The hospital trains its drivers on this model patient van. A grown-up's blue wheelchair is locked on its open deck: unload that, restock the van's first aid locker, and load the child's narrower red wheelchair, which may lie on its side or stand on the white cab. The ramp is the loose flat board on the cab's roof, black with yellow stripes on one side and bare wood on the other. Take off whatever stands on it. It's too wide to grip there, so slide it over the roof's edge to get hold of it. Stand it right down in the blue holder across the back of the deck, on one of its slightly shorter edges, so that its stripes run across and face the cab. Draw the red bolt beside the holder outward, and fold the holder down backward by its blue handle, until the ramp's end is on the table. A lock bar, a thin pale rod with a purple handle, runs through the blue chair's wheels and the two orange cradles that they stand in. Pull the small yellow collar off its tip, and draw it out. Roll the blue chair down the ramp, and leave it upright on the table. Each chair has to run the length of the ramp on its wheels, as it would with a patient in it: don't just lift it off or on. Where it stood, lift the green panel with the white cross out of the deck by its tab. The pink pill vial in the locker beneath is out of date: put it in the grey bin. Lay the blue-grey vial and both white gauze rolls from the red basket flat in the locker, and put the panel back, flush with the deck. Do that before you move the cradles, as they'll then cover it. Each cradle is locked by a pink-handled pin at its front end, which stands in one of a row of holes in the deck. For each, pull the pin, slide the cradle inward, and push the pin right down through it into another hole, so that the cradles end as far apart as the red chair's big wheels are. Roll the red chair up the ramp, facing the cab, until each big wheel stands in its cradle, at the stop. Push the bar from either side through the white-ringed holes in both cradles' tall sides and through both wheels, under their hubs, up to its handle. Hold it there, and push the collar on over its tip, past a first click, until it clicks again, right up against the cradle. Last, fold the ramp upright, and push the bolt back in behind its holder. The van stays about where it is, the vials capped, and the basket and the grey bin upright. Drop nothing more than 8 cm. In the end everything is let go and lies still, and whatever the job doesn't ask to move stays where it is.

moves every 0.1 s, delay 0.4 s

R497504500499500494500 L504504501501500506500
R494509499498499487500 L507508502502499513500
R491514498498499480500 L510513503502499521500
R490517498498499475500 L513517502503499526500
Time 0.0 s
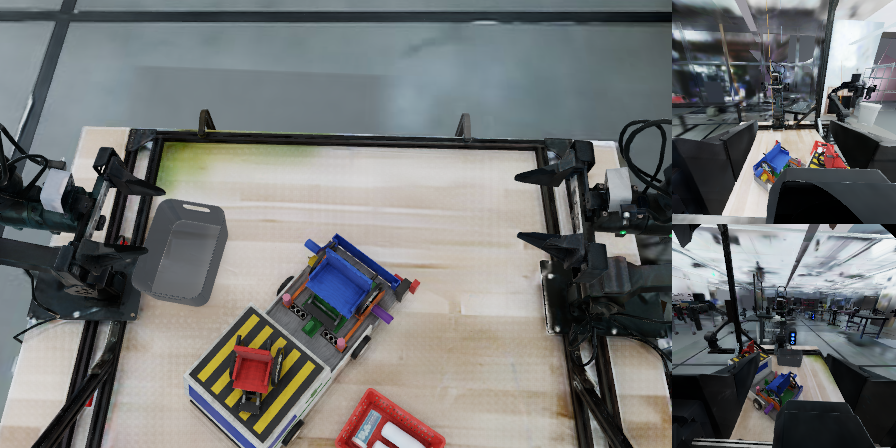C566 R557653329400501507507496600080 L440654324599499487487500401080

R489519498498500472500 L513517504503498527500
R490517498498500472500 L513517503503498528500
R490517498498500472500 L513516503502498528500
R490518499498500472500 L513518503501498528500
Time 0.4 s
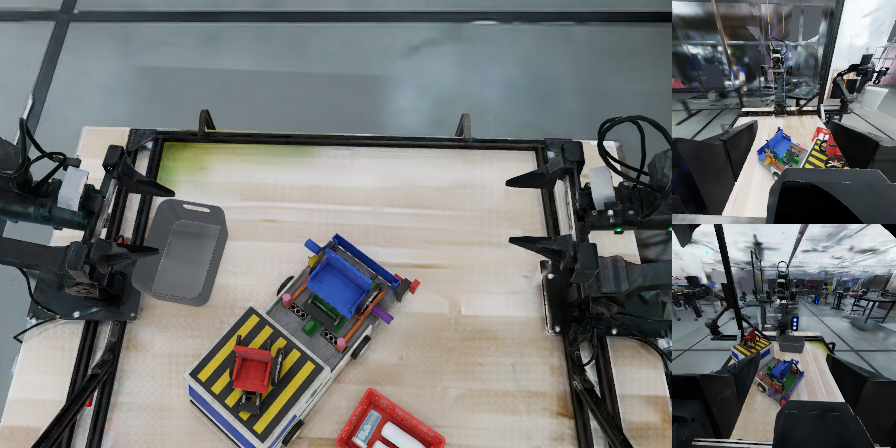C566 R553658328404526505505498600080 L444659324596525488488500401080

R490519498499499472500 L513517504501498527500
R489519498499499473500 L512517504501498528500
R491515499499499478500 L510514503500498523500
R494510499500500483500 L508511502500499517500
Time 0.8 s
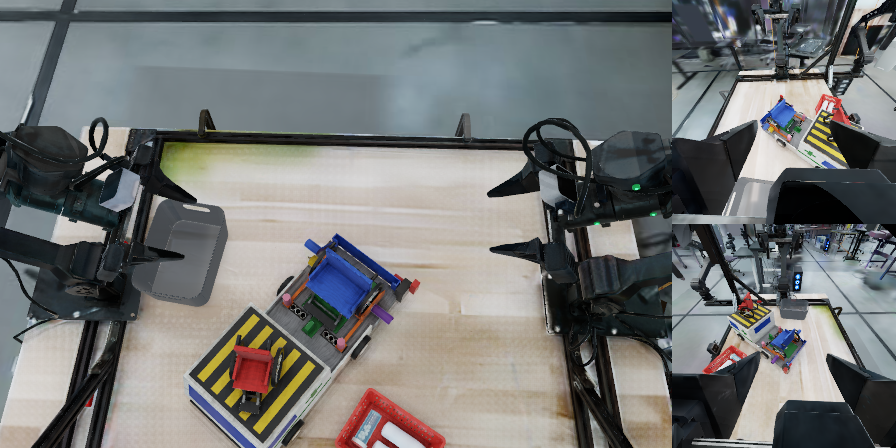C566 R548665328421562504504500600080 L449666325580560493490501400080

R497505499500500491500 L504504501500499507500
R498501500
hold
hold
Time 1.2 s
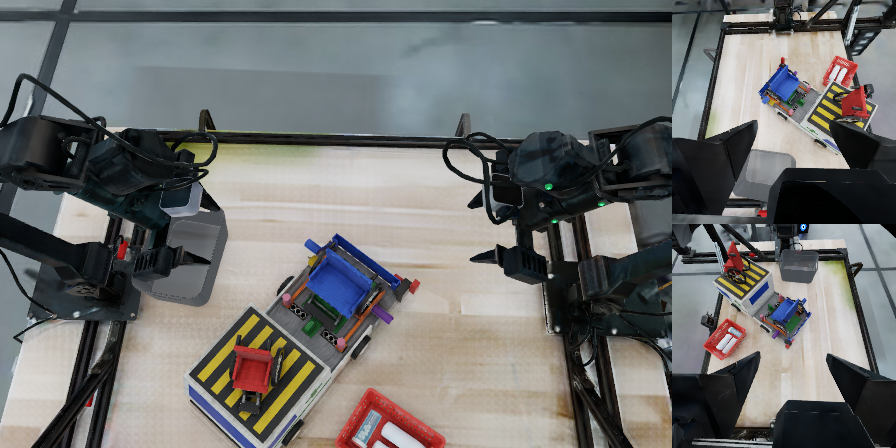C566 R544673328446584501504501600080 L455673326555584496492500400080

hold
hold
R491503494502499503500
R483504489503499506500
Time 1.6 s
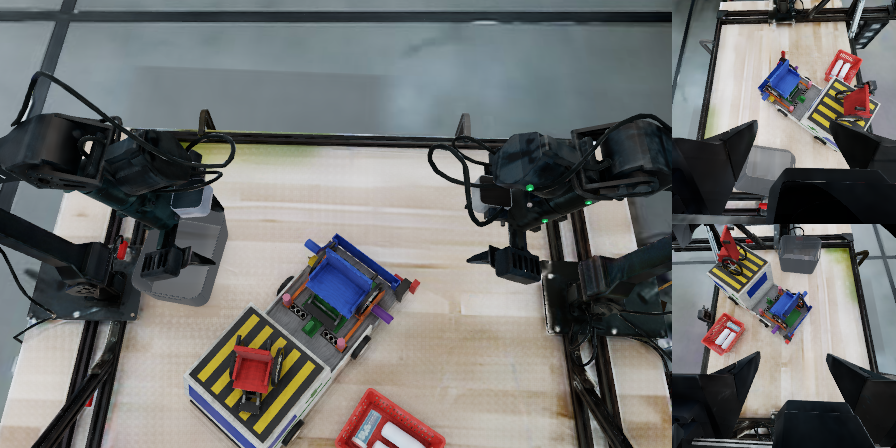C566 R544673328448586501504501600080 L455674326553585496493499400080

R470509481505500509491
R461510477505501511491
R454514471505501513487
R451514471505502515491
R450514468504502516487
R449513469502502516491
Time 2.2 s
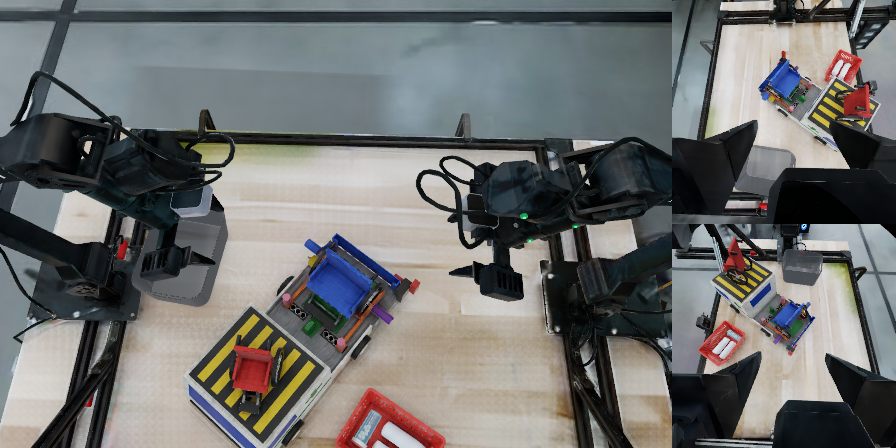C566 R533676321439579506503495600072 L455674326553585496493500400080

R450513469501502516488
R450514468500502516492
R450514468499502517487
R450514469498502517491
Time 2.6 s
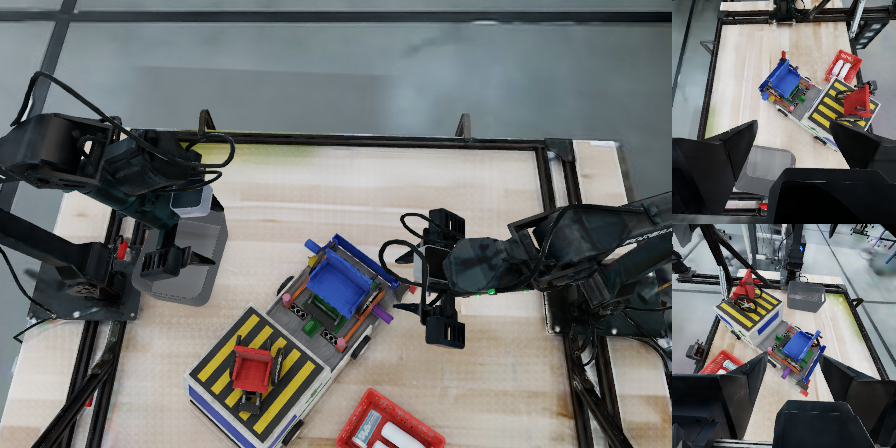C566 R513682309424564511506489599057 L455674326553585496493500400080

R455512472497502515489
R459512473496502513493
R468507480497502510493
R477506485497502507500
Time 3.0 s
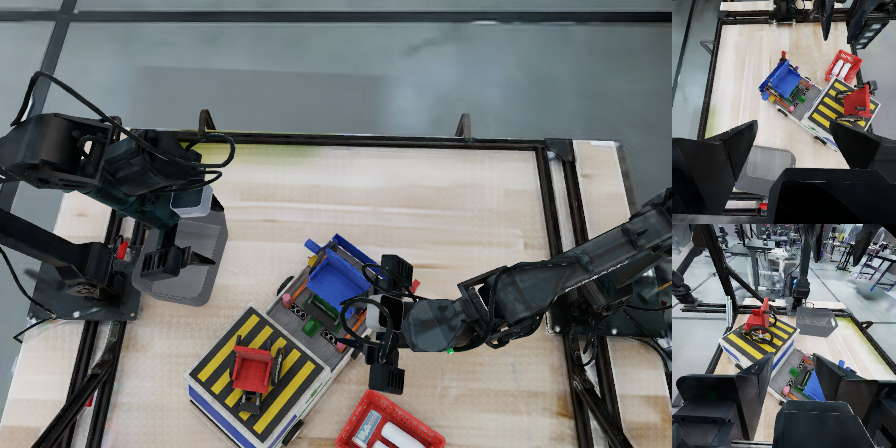C566 R493688297412545513511492599042 L455674326553585496493500400080

R489503493498501504500
R496501498
hold
hold
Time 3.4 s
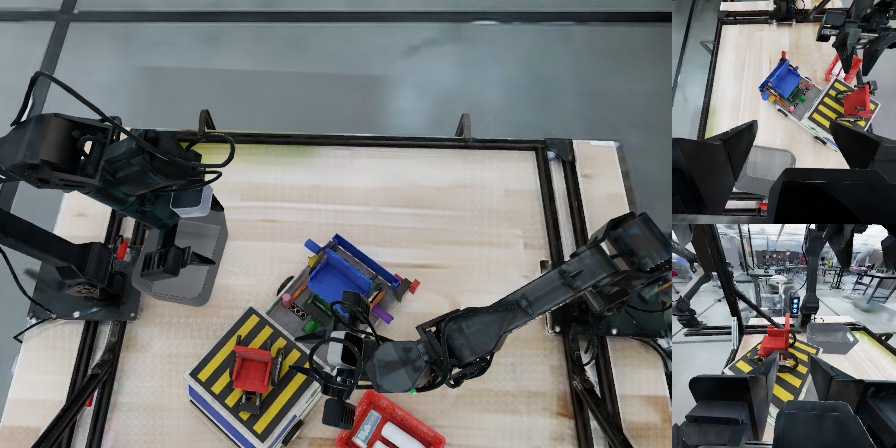C566 R479692289406532514514497599033 L455674326553585496493500400080

hold
R494501501
R487503503
R483503503
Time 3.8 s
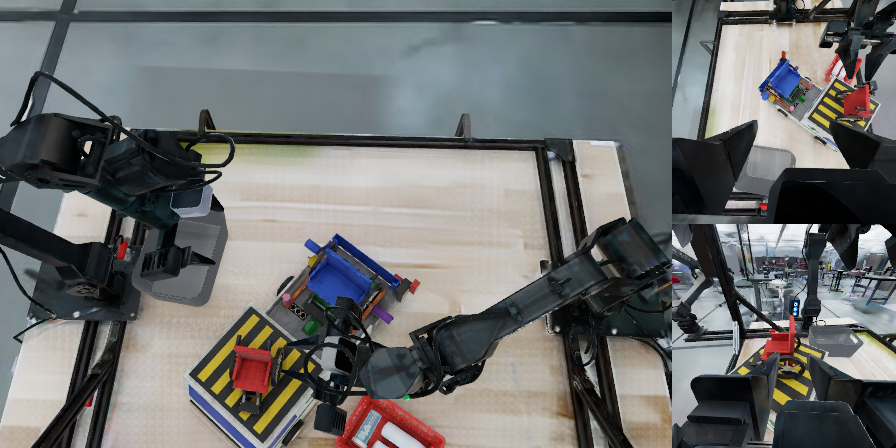C566 R478692288406530514514498599033 L455674326553585496493500400080

R482504503
R483502502500501500500
R484503502
R492502501501500500467
R498500500500500500467
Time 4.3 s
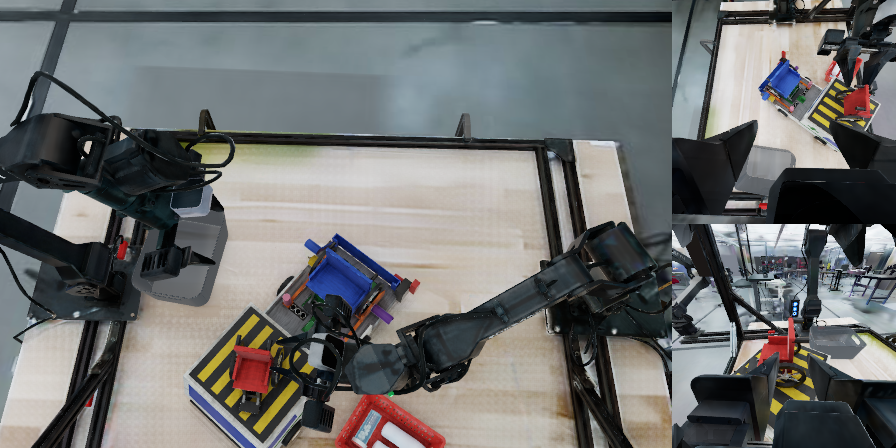C566 R472694290406530514515499599033 L455674326553585496493500400080

R500500500500500500480
R500499500500500500495
R500499500500500500494
R500500499500500500494
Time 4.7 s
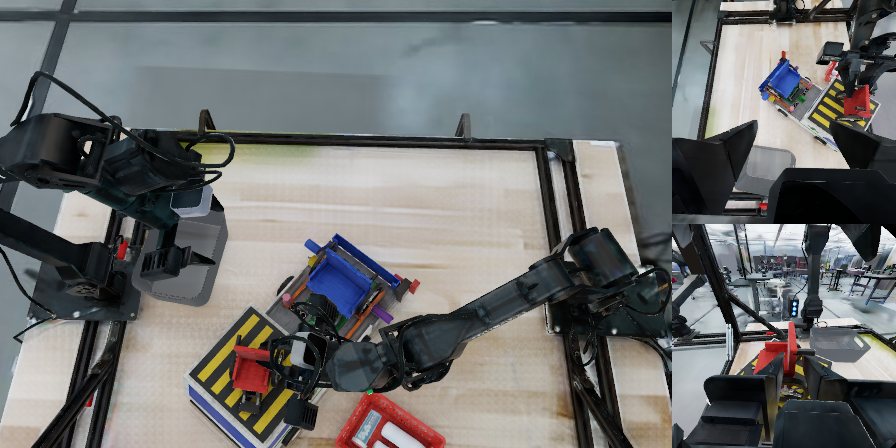C566 R469695290406531515515498599007 L455674326553585496493500400080

hold
hold
hold
hold
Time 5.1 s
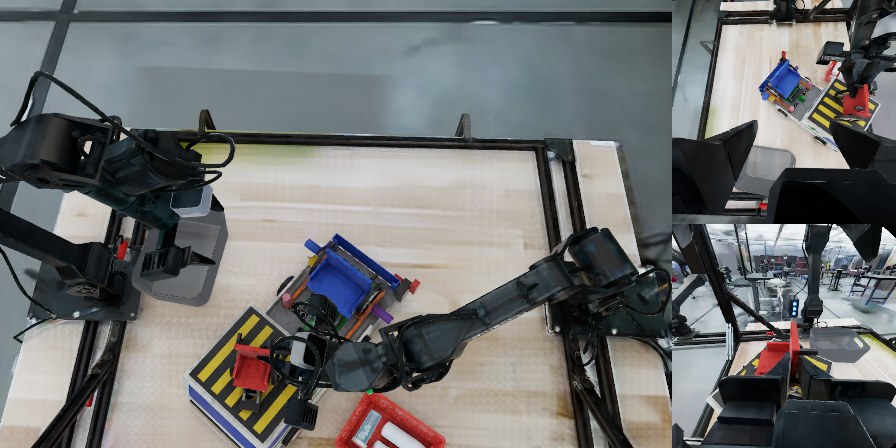C566 R469695290406531515515498599007 L455674326553585496493500400080

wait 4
R501491500 L504504493497498502494
R502480501 L509509486494495503495
R516476510500500497494 L514516475490491505487
R529477517499499495494 L519521468488488506489
R538481529498499494494 L523525461486485507481
R540485535497499495494 L525527459486483508486
R539488541497499495494 L525528457486482510480
R538492543497499496494 L526527457487482510486
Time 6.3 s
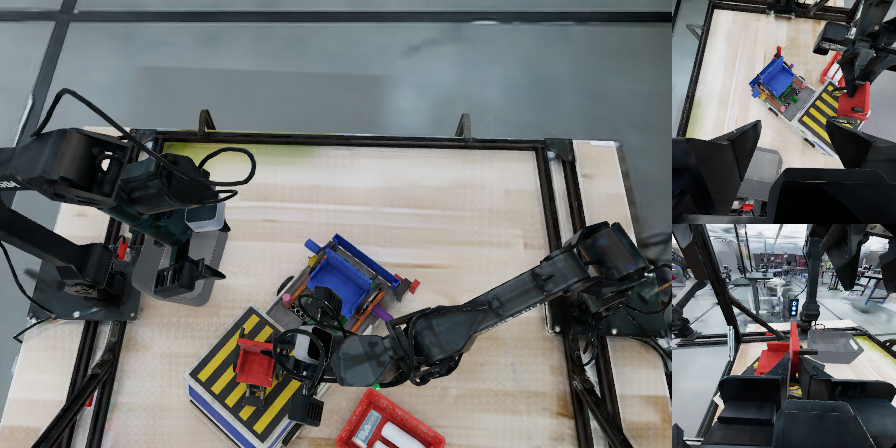C566 R474687293407535515515497599007 L460679317548587491504488401066

R538496545497499496494 L526528456488482511480
R537500545498500496494 L525528456489482511486
R537504545499500495494 L526527456490481511480
R537508545500499495494 L526527457491481511486
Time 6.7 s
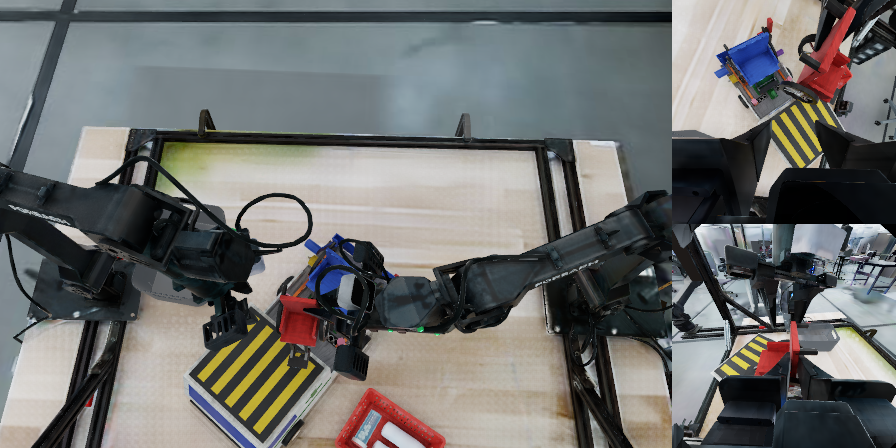C566 R490681309410541513515501599007 L470691300539591487531473409041

R538512544501499495494 L523524461493482510485
R538515541501499495494 L520522465495484509492
R539518540501499495494 L515516474496488507494
R539521539501498495494 L511511481497491505500
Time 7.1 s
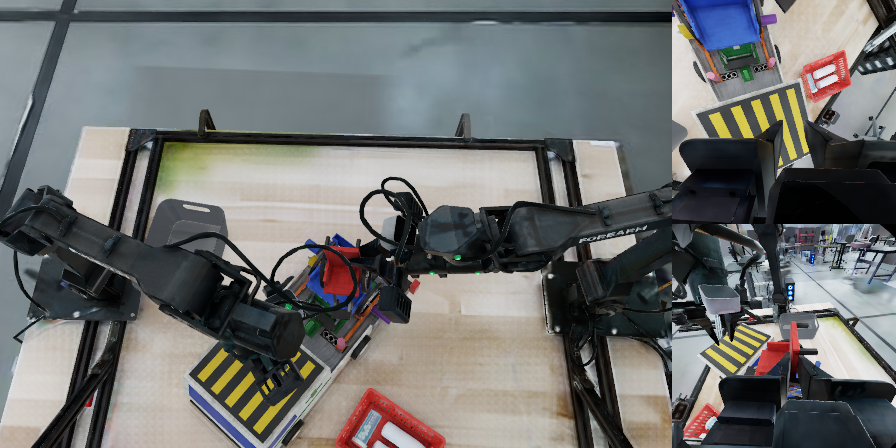C566 R505682327413547512515503599007 L480702282528594483558469424016

R540523536501498495494 L506506490499496503500
R541525535502498494494 L502502497
R541526532502497495494
R542527531501497495494
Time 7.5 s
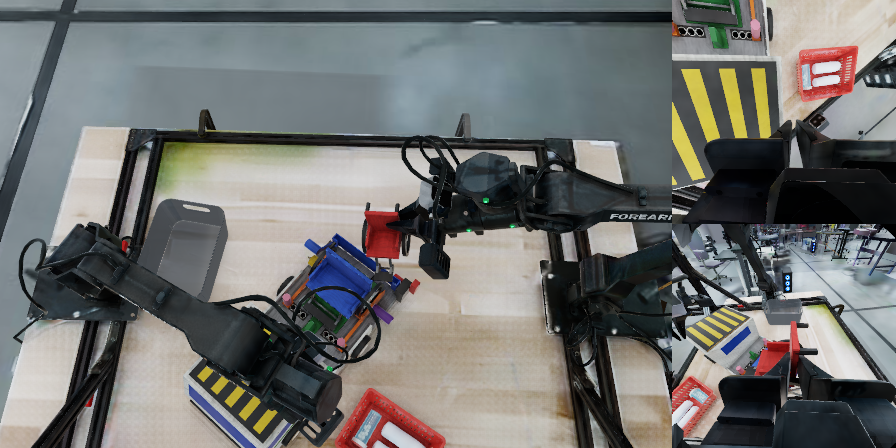C566 R521689343416553511514502599007 L486710271522596483573472438002

R544528528501497497494
R544528527501497498494
R545527525501498501494
R547526525500498503494
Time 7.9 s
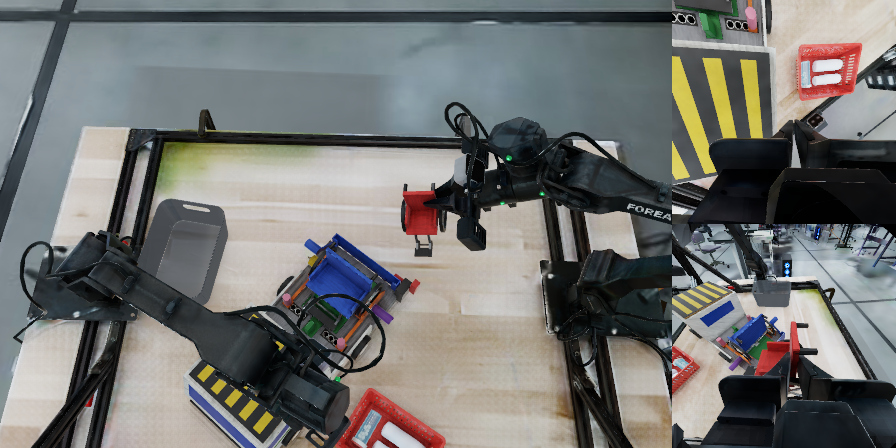C566 R538698356419558509511500599007 L486710270520596483574474439001

R548524524501499507494
R548522524502501510494
R548522523503504513494
R548522522504507515494
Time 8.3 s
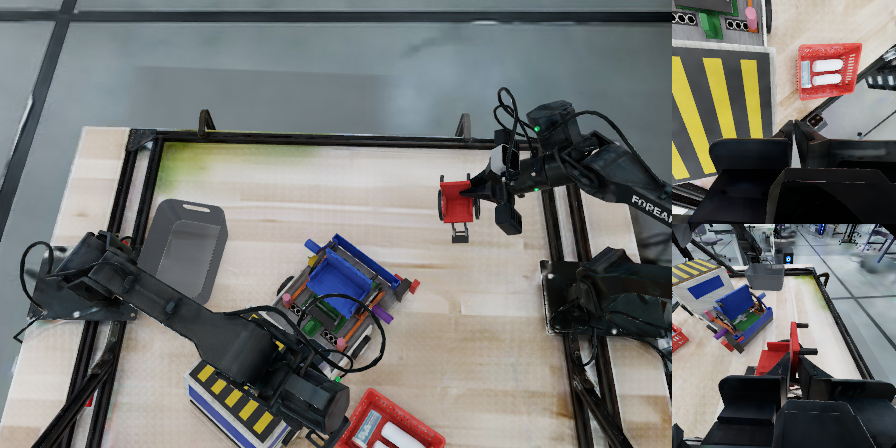C566 R557709366419558507508500600007 L486710270520596483574474439001

R541525518503507514494
R534529513502507512494
R522526506499504508494
R513521501498502505494
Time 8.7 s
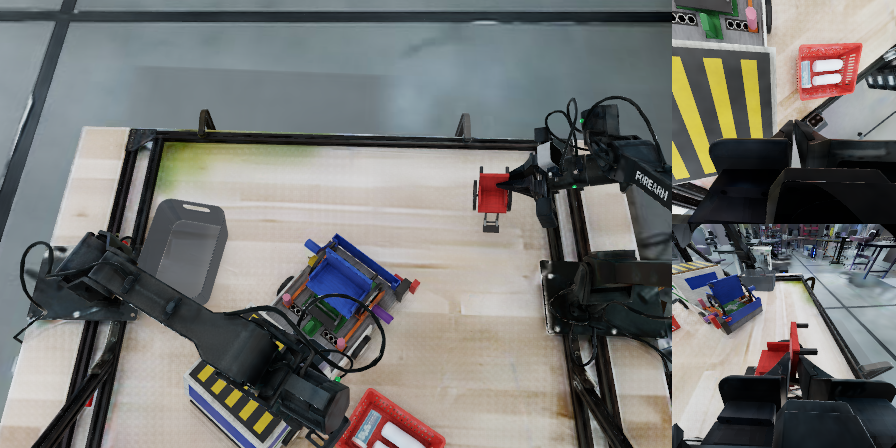C566 R577717375410542513514498599007 L486710270520596483574474438001

R505511499498500503494
R501503499
hold
hold
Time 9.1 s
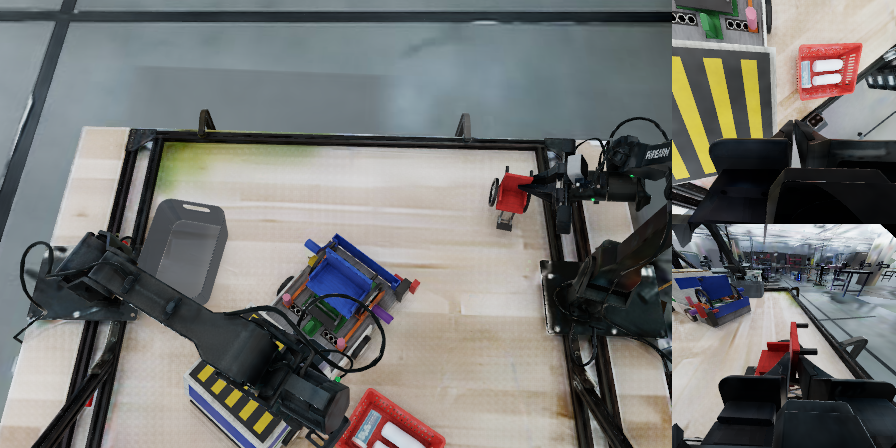C566 R587728377407531519520499598007 L486710270520596483574474438001

hold
hold
hold
R499507501500501499494 L499507502
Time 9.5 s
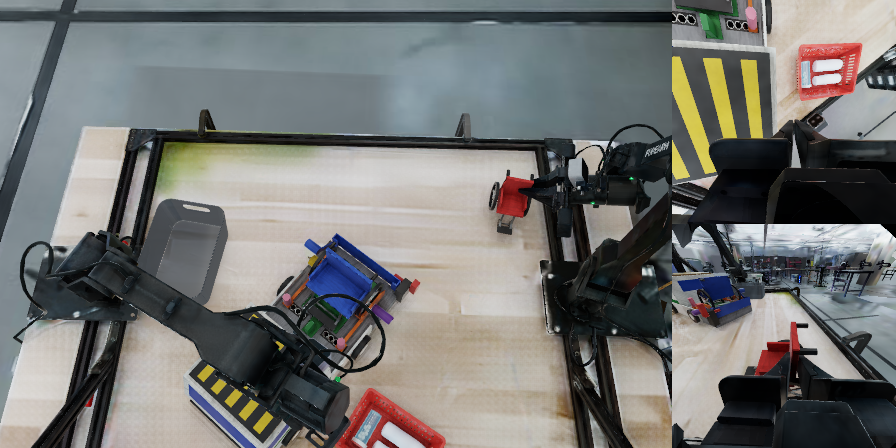C566 R588728377406530519520500598007 L486710270520596483574474438001

R499513501 L497513504
R499514502 L497510503
R499512501 L499504500
R500507500500501500526 L496501502
R500502500501500500526 L493504505
R500500500501500500521 L490504508
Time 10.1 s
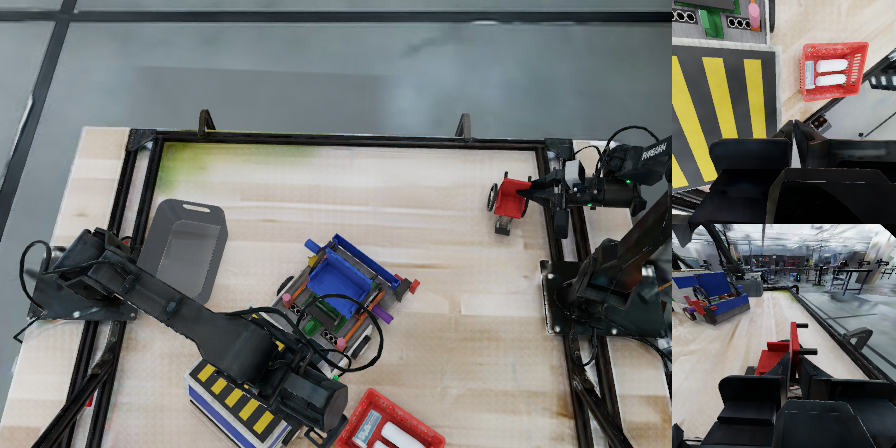C566 R588732378407530520521500598007 L485714271520597483574474439001

R500500500500500499505 L489502509
R509498498 L487500509
R518495497 L487501510
R526489495500499498500 L487501510
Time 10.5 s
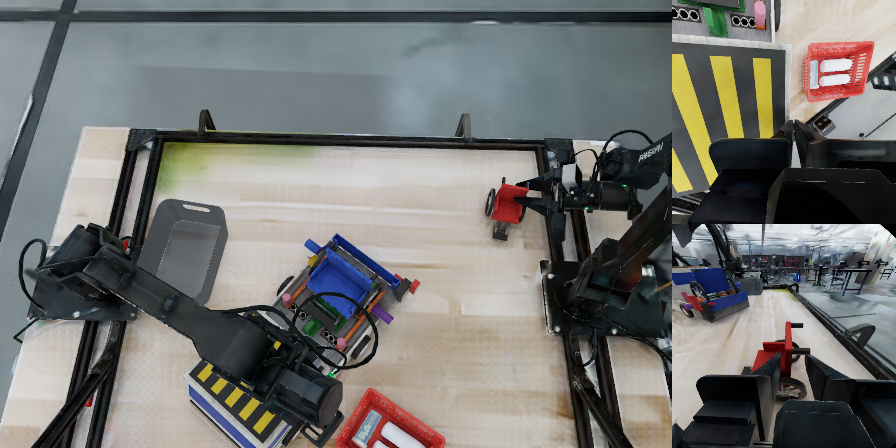C566 R587734378407530520521499598031 L483715273520596483574474438001

R530484495499499496500 L488500509
R521468496496497489500 L493501506501500501505
R509454498494495481500 L497501502500500500505
R490451491491495478500 L504495497500500500505
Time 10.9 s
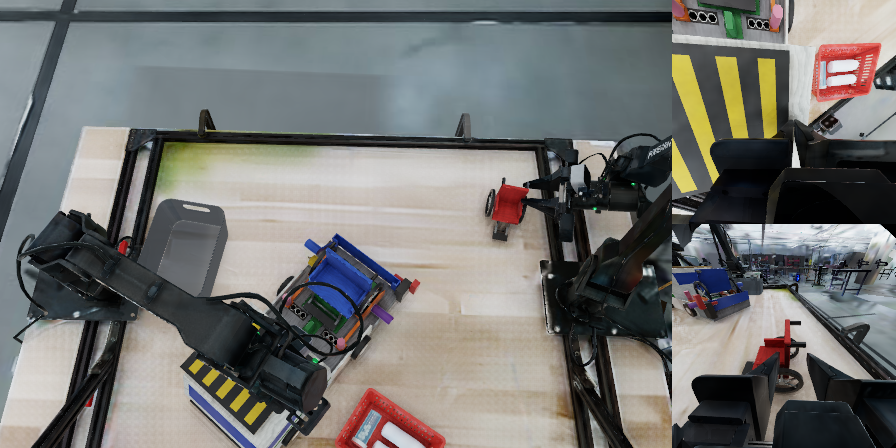C566 R593732377407531520521498598032 L478714277521596483574473439000

R477455482491495478500 L508490494
R467464471491494480500 L510486492
R463472465492494480500 L508487492
R463481459495494482500 L506492495
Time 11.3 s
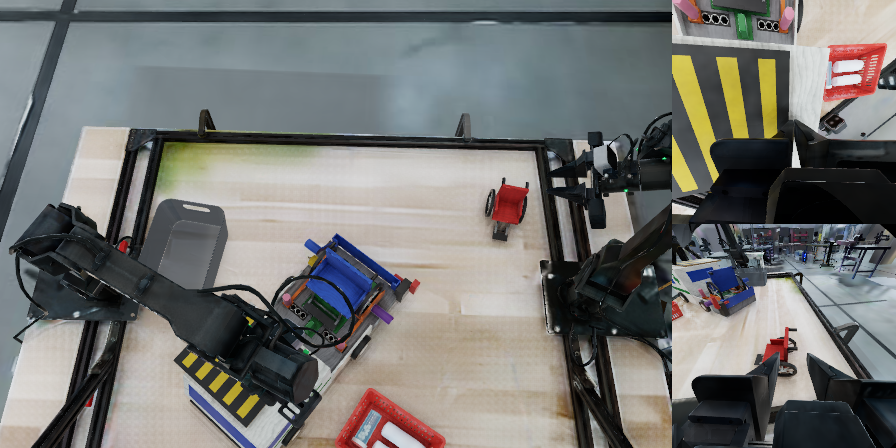C566 R597716375415552512515502599032 L477714278521596483574473438001

R464485457498495484500 L502498499
R467488454501495489500
R468489452504494493500
R470489451505494500500
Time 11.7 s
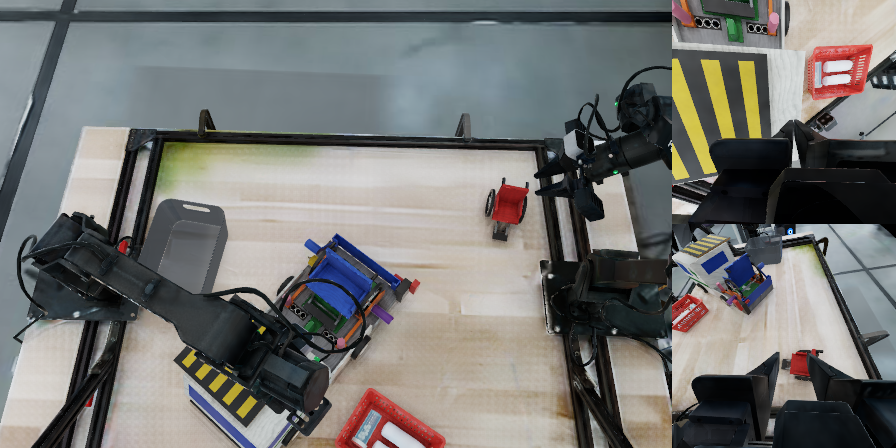C566 R582705362432574497508512599032 L480709275520596483574474438001

R470488451505493505500
R473488455503493511500
R475489459502492514500
R479492470500492514500
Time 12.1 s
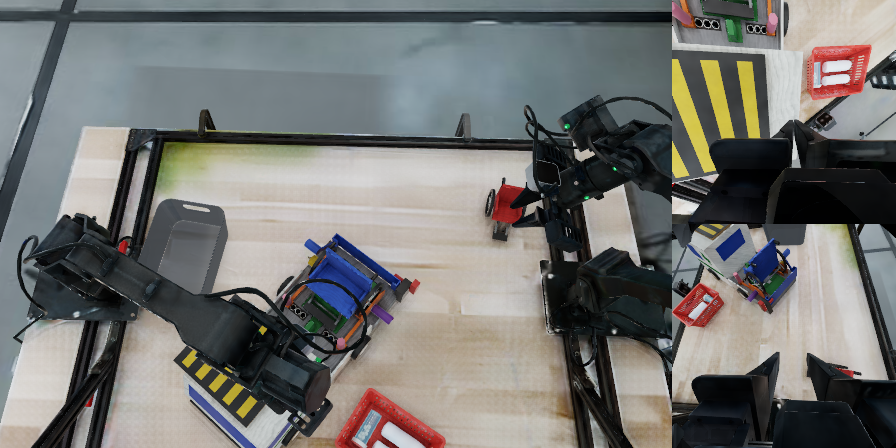C566 R568700344442581494500507600032 L480709275520597483574474438001

R483494480500493513500
R492498491500496507500
R498499497
hold
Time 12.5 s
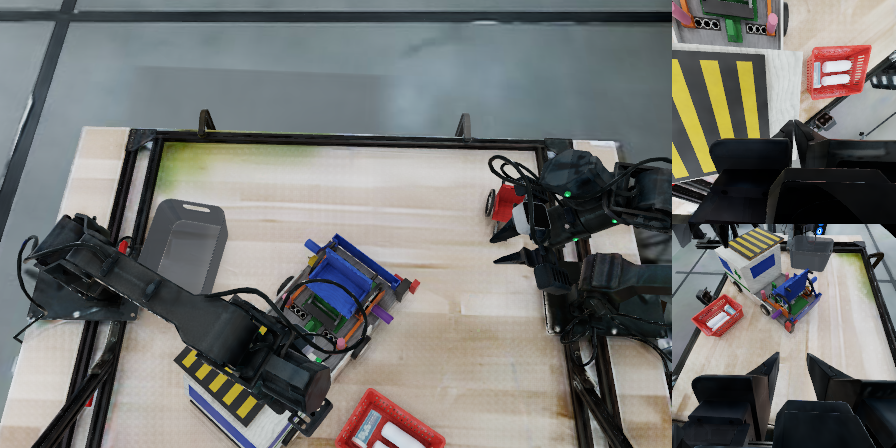C566 R557696328431571491490502599032 L480709275520597483574474438001

hold
hold
hold
L492495504501496497505
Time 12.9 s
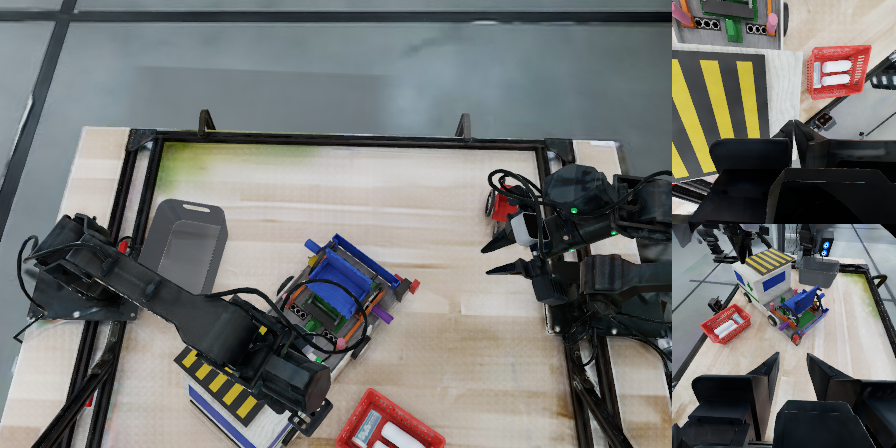C566 R555696326427567489485501599032 L480709275520597483574474438001

L484490507503493493505
L472485512504489485507
L463482516505487480506
L457483524505485476509
L455485530504486474507
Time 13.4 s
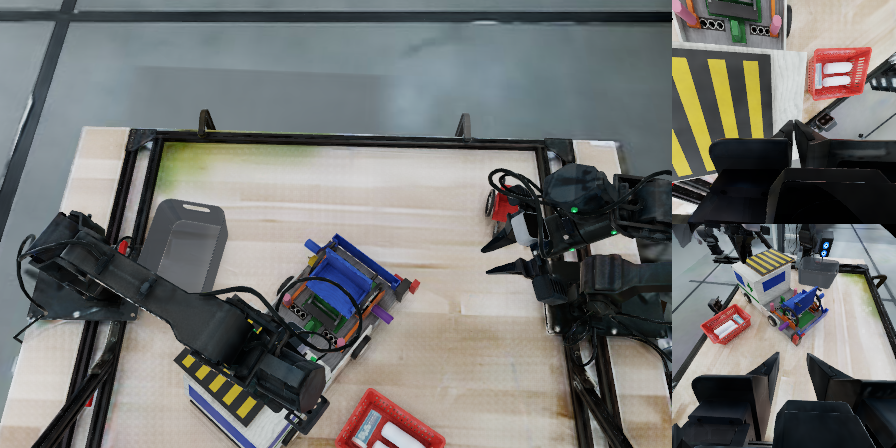C566 R555695326427567489485501599032 L477708277525596486576472441002

L455492537503487473510
L458498542503488474506
L463508543502488473508
L467515541502489472506
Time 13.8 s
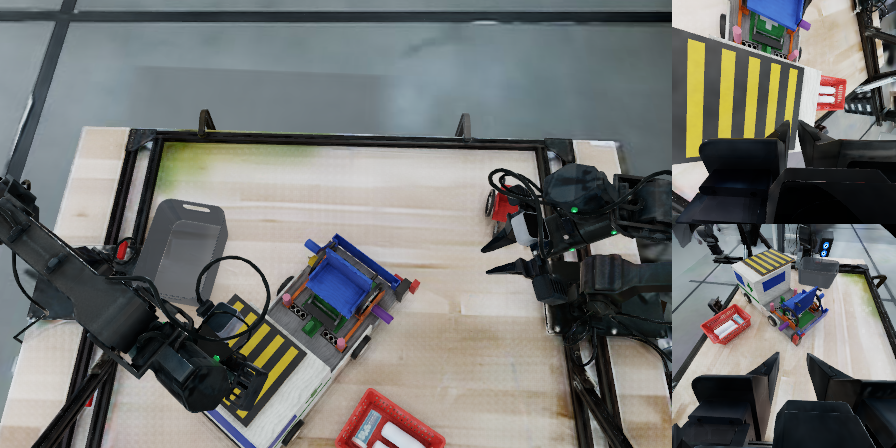C566 R555695326427567489485501599032 L461700286556583499573450453012

L476527529499491473508
L483534519497492474505
L490531507495495480505
L494524500495498486500
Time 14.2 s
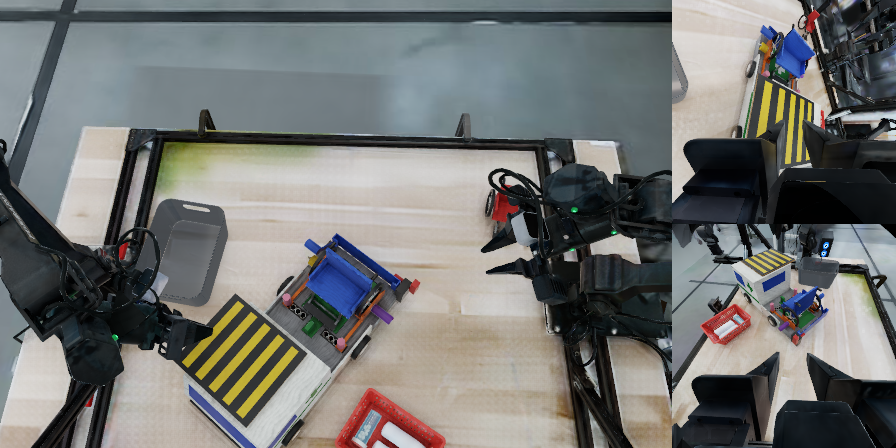C566 R555695326427567489485501599032 L446702304582556511555426462022

L497513498497500494500
L499504499
hold
hold
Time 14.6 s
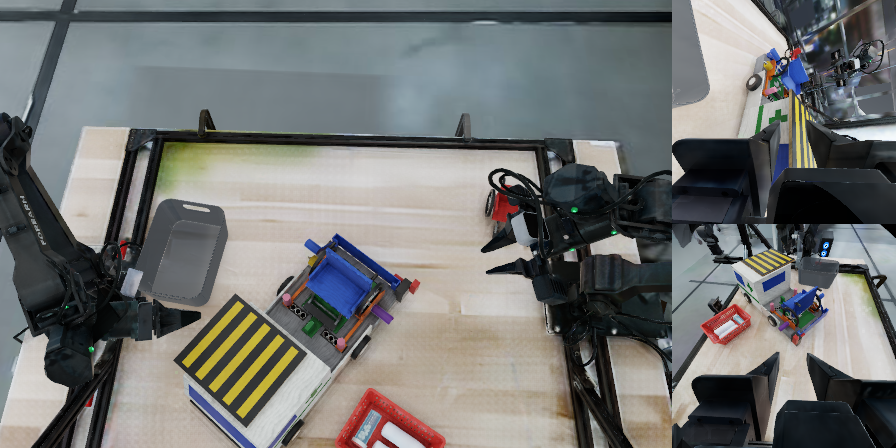C566 R555695326427567489485501599032 L441713308594531514534411471029

hold
L508500500
L516500501
L522500500
